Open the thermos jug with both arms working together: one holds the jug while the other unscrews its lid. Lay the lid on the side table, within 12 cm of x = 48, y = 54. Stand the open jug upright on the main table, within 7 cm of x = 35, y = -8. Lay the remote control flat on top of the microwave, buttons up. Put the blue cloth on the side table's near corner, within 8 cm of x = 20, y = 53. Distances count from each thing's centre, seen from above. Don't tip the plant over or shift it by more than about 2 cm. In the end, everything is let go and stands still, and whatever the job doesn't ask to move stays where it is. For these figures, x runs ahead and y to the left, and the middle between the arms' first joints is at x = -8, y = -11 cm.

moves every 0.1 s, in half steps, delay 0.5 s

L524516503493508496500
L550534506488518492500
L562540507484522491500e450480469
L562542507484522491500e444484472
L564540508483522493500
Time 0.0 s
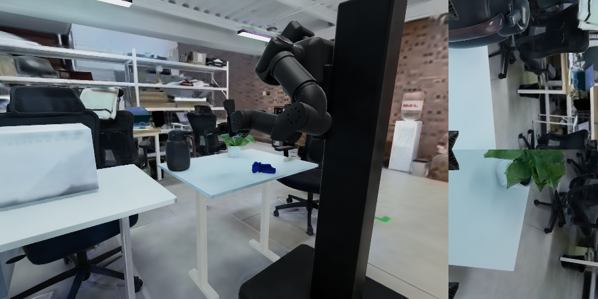C512 R600535625435556551561498579108e671525523 L489538539451528583586501550109e564511412

L564542508483522493500
L564538510483522495500
L562538509483522495500
L564536510485522496500
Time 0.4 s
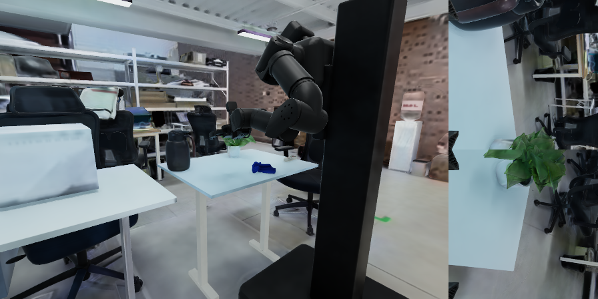C512 R600535625435556551561498579108e671525523 L499546540464539585592501538109e558509410

L562538509485522496500
L562538507484522498500
L560538509484522498500
L562538509482524497500
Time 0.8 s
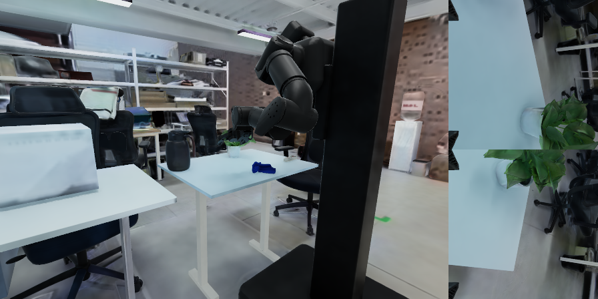C512 R600535625435556551561498579108e671525523 L512555541479551583597501524109e550509408

L562538509482522499500
L535520508491514502500
L531518507492512500500
L534526503489514501500
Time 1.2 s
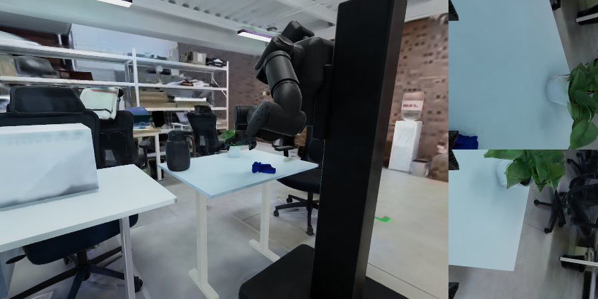C512 R600535625435556551561498579108e671525523 L524563542493561579600500509109e543512411

L538524506489514501500
L522516504494508500500
L517510505496506501500
L518514501494506500500
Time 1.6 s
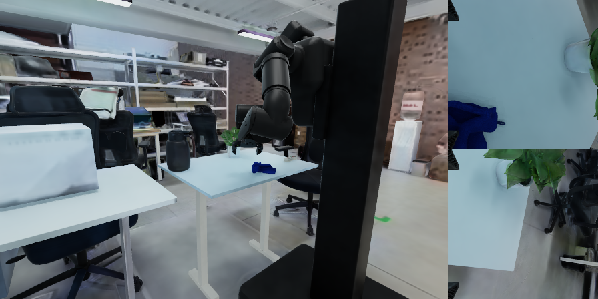C512 R600535625435556551561498579108e671525523 L533569543502569572600500498109e536516417

L520514502496506501500
L516510502496506501500
L514510502496506501500
L512508503496506501500
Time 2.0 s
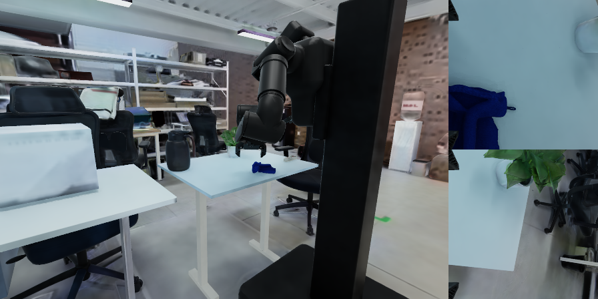C512 R600535625435556551561498579108e671525523 L539572544506573568600500491109e533519421

L513510499496504501500
L512508501496504499500
L508506500
L504502501
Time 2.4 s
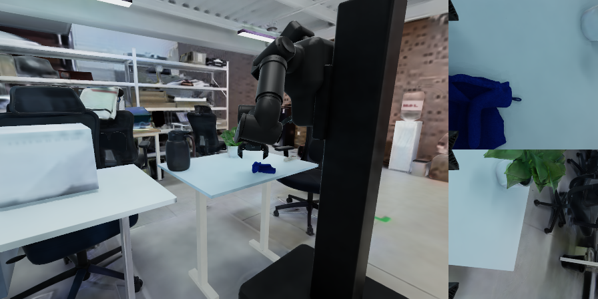C512 R600535625435556551561498579108e671525523 L542574544509575566599500487109e532520424

L504502499
hold
hold
hold
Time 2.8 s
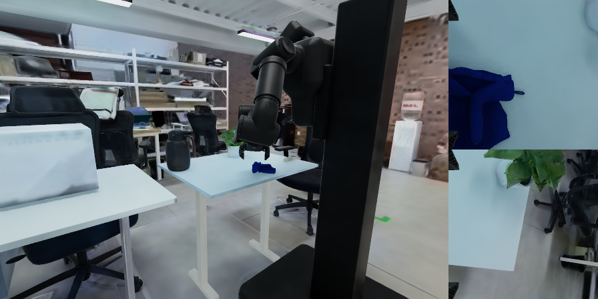C512 R600535625435556551561498579108e671525523 L544576544510577564599500484109e531521426

L506516502500500500464
L508532502500500500464
L508542500500500500469
L508546500499500502485
L507538498
L503526497
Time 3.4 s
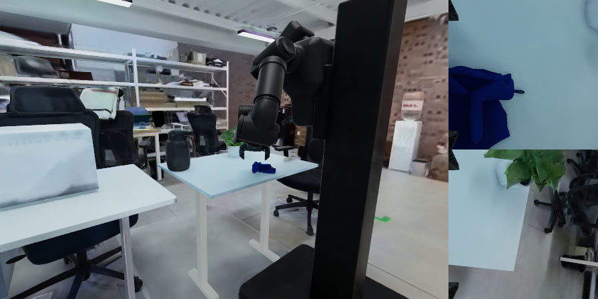C512 R600535625435556551561498579108e671525523 L545577545511576564599500484105e531522426

L500512500500500500460
L498508499500500500460
L500504500500500500460
L498504499500500500471
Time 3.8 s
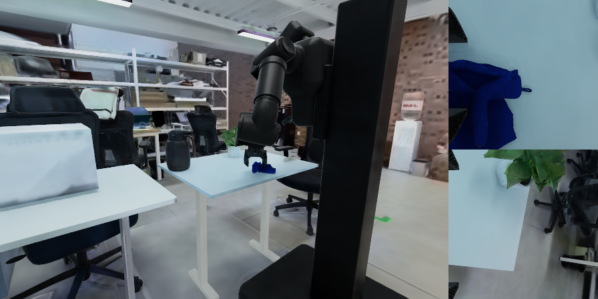C512 R600535625435556551561498579108e671525523 L546585545510577563599500484073e532522426

L498496499500500500479
L499492498500500500479
L481462495502500501479
L463436490504500499490
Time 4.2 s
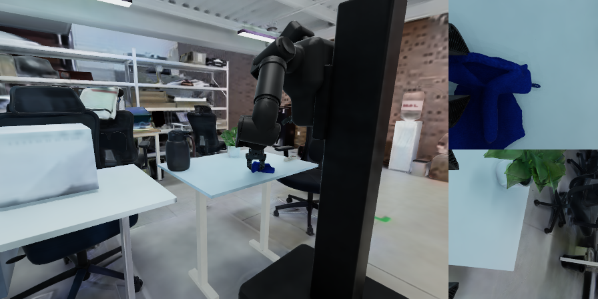C512 R600535625435556551561498579108e671525523 L546586545510576564599500484038e532522426

L451422490508500500490
L451424488508500500490
L451424488506500502490
L451424488506500502490
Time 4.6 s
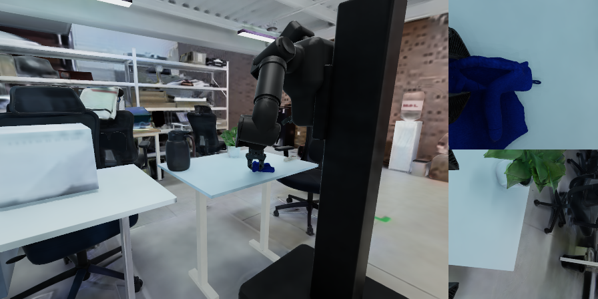C512 R600535625435556551561498579108e671525523 L546584544511576563599499483038e531521425

L468452495506498502490
L486484498
hold
hold
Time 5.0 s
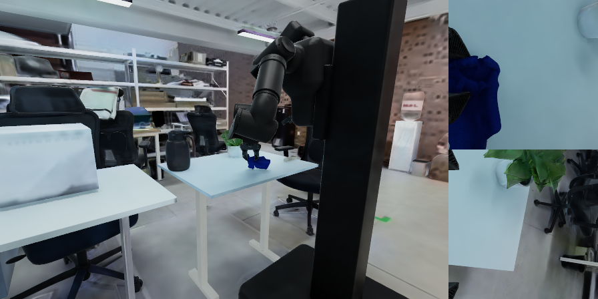C512 R600535625435556551561498579108e671525523 L537569542512573567599499483038e528517421

hold
hold
hold
L489496495498504499490
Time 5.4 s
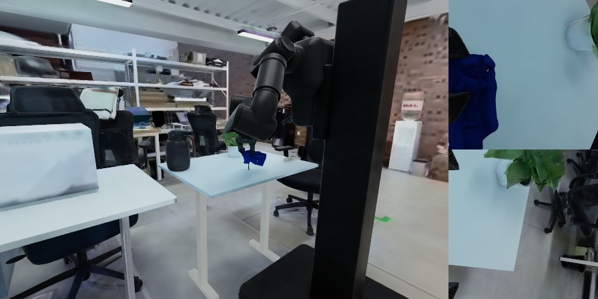C512 R600535625435556551561498579108e671525523 L533563541511572568599500484038e527515419

L479496492498506501490
L457494484493510504490
L446492477489514503490
L428490476488516505490
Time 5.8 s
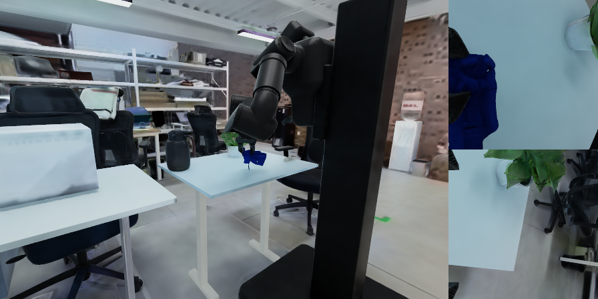C512 R600535625435556551561498579108e671525523 L533563541511572569599500484038e526515419

L427490473488516507490
L423488472488516507490
L427488473488518507490
L422488474490518507490
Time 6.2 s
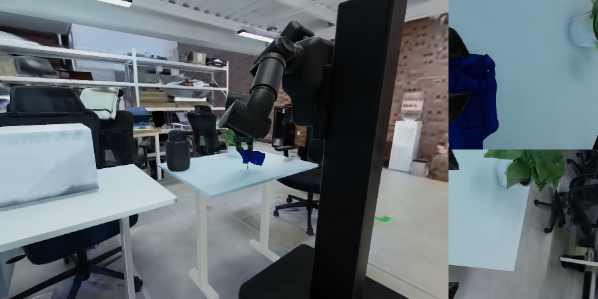C512 R600535625435556551561498579108e671525523 L528562538517575564597499476038e519511419

L425488473490516507490
L428490469488516507490
L430492470488518507490e451428503
L428492467487516509490
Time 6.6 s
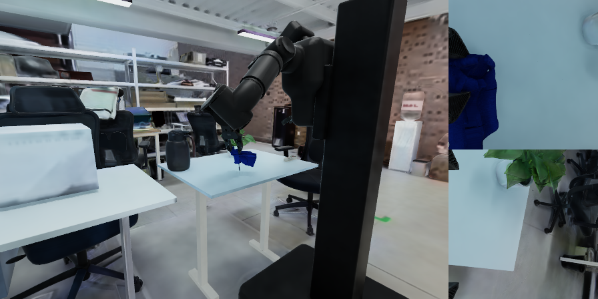C512 R600535625435556551561498579108e671525523 L515560532522581554593499464038e506502419

L431494464487516509490
L435496459487516509490
L439498452488516507490
L444500447490518507490
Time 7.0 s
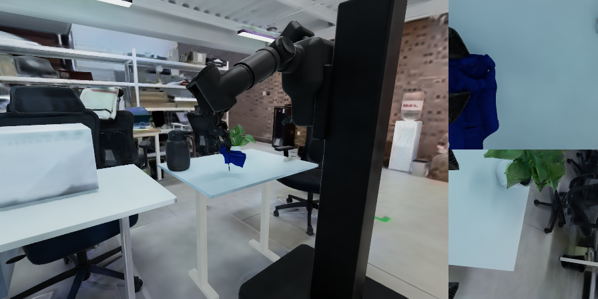C512 R600535625435556551561498579108e671525523 L501557527525585545587500451038e496489418

L447504444489516509490
L450504442489516509490
L450502442490516507490
L448502442490516507490
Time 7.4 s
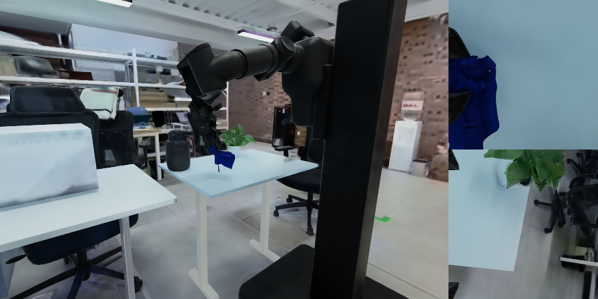C512 R600535625435556551561498579108e671525523 L489556519526590535580500441038e492479418

L447502444491516510490
L447502444491516510490
L449502444491516510490
L447502444491516510490
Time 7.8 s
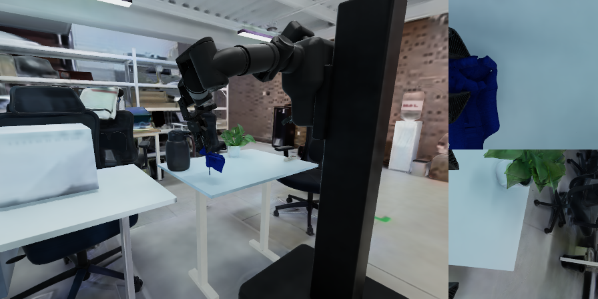C512 R600535625435556551561498579108e671525523 L479556508524594525572500430038e494477415

L449502444493516510490
L447500444493514510490
L447500444493514510490
L447500444492516512490
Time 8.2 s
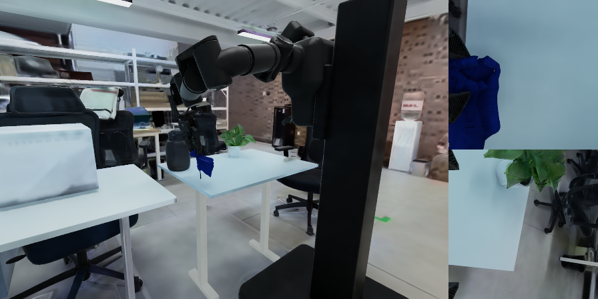C512 R600535625435556551561498579108e671525523 L469556497520597516562500421038e496477412

L449500444493516510490
L449502446493516510490
L444502447494516513490
L443512459494516513490
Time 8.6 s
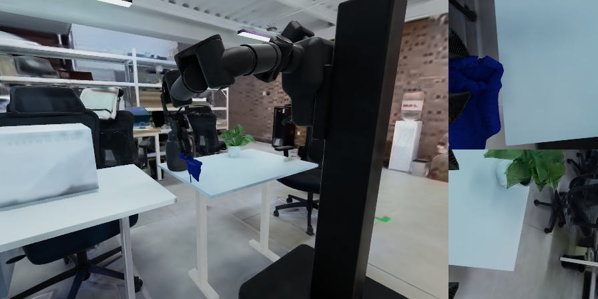C512 R600535625435556551561498579108e671525523 L459556486514599509551501414038e498477410

L440520471495516511490
L441530481495518511490
L438536485494518513490
L440540485492516512490
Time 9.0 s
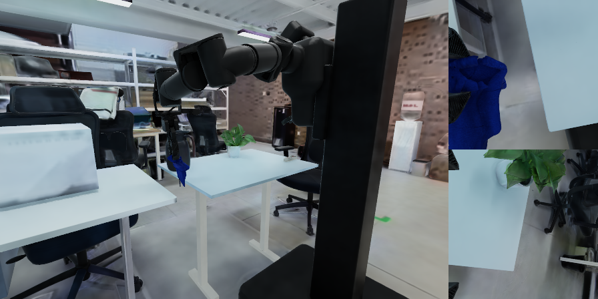C512 R600535625435556551561498579108e671525523 L449557475506600503540500408038e498475410

L440538485493516510490
L440538485495518511490
L438540483495516511490
L443538482494510507490
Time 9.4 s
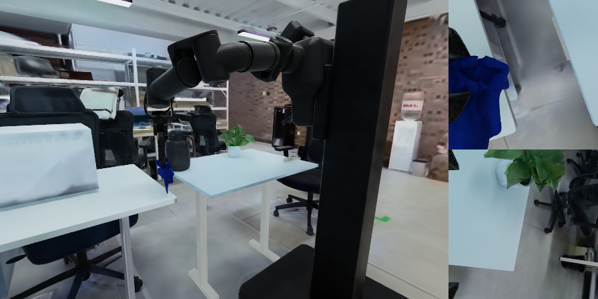C512 R600535625435556551561498579108e671525523 L437562472497600501527502404038e493471414

L449534482495506505490
L461526483495504503490
L472522482
L472518488
